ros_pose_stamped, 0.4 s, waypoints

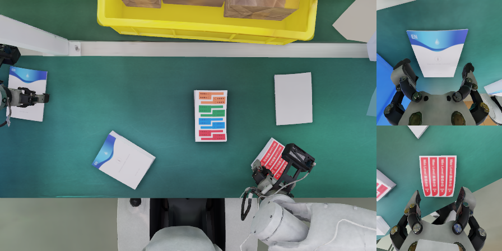R 216 -222 52, 22 -16 -96, -57 -82 0, 91. L 422 437 14, 1 0 -100, -15 -99 0, 114. Camera 452 1 876, -13 0 -99, 0 -100 0
right_pose: {position: {x: 0.2160, y: -0.2223, z: 0.0523}, orientation: {x: 0.945, y: -0.297, z: 0.132, w: 0.043}}
right_gripper: {position: 0.0906}
left_pose: {position: {x: 0.4222, y: 0.4371, z: 0.0143}, orientation: {x: 0.997, y: -0.077, z: 0.005, w: 0.001}}
left_gripper: {position: 0.1138}

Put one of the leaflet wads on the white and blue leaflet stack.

right_pose: {position: {x: 0.2167, y: -0.2227, z: 0.0641}, orientation: {x: 0.944, y: -0.298, z: 0.134, w: 0.042}}
right_gripper: {position: 0.0919}
left_pose: {position: {x: 0.4206, y: 0.4367, z: 0.0060}, orientation: {x: 0.997, y: -0.077, z: 0.004, w: 0.001}}
left_gripper: {position: 0.1034}
